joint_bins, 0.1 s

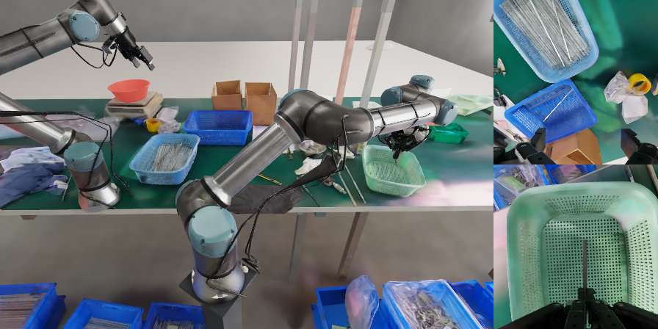R joints 61 -33 35 -92 -90 -43, 804 -605 118, 0 0 -100, -25 97 0, 4. L joints 73 -126 111 -103 -82 -17, 373 368 426, 49 0 -87, -2 100 -2, 87. Camera -325 -636 706, 68 48 -56, 57 -82 0

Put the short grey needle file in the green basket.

128 128 128 128 128 128 0 128 128 128 128 128 128 254
